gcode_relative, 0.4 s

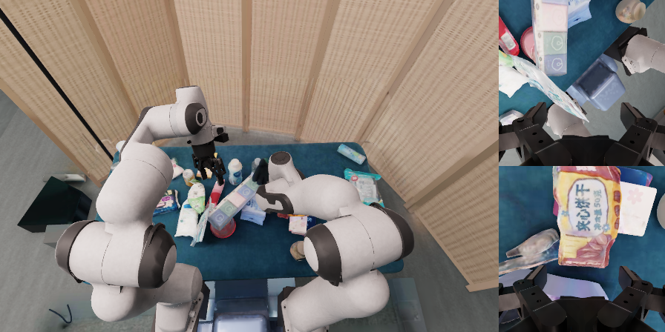R 396 -133 134, -3 -12 -99, -100 -7 4, 85. L 341 137 380, -49 -22 -84, -46 -76 47, 85. Camera -112 -15 1210, 53 3 -84, 8 -100 2

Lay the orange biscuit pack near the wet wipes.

T1 G91 G1 X-0.7 Y-2.6 Z-35.1 A-1.5 B-0.6 C0.4 S85.0
T2 G91 G1 X0.0 Y-0.3 Z-0.1
